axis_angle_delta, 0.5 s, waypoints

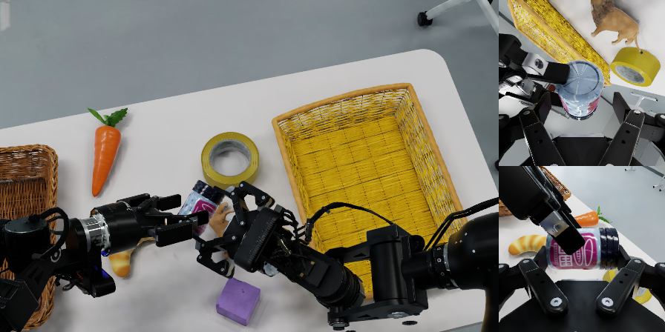R 441 1 170, 69 60 -39, 71 -65 26, 81. L 450 17 170, 26 -86 -44, 68 48 -55, 80. Camera 66 -1 1107, 42 -8 -90, -19 -98 0

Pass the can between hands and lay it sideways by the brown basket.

right position: 0.0 -0.1 0.0; rotation: -0.29 0.50 -0.81 0.1; gripper: 4.0
left position: 0.3 -1.9 -0.8; rotation: -0.08 0.05 -1.00 0.6; gripper: 2.7
